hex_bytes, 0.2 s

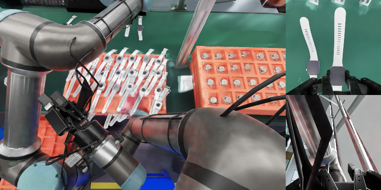R -234 338 138, -67 -39 63, 5 -87 -48, 48. L -95 646 757, 0 99 11, -100 0 1, 35. Camera 710, -1 92 39, 100 1 0

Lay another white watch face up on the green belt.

8008008008008008007268008008008027FC807FFF
